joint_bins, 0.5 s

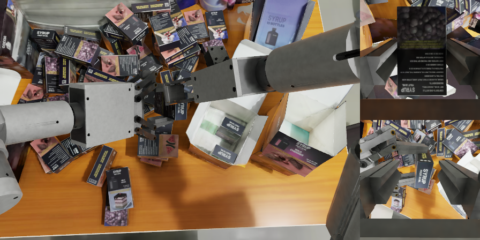R joints 147 -99 -70 -84 8 117 4, 534 -107 269, 24 40 -89, 25 -91 -34, 47. L joints 42 105 -62 -72 -22 68 -135, 543 -73 190, 33 -62 -71, 89 -4 46, 51. Camera 353 -82 728, 28 -3 -96, -2 -100 2

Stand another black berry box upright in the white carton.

128 128 128 128 128 128 128 167 133 134 111 125 132 125 99 152
